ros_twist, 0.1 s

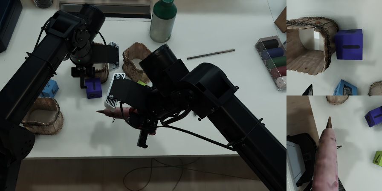R 252 -27 257, 11 47 -87, 97 -24 -1, 21. L 454 105 147, 26 -1 -97, -97 -5 -26, 31. Camera 2 2 851, 45 -8 -89, -2 -100 8

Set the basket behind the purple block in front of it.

right_twist: {linear: {x: 0.000, y: 0.000, z: 0.000}, angular: {x: 0.00, y: 0.00, z: 0.00}}
right_gripper: {position: 0.000}
left_twist: {linear: {x: 0.031, y: -0.009, z: -0.076}, angular: {x: 0.06, y: 0.08, z: -0.02}}
left_gripper: {position: 0.032}
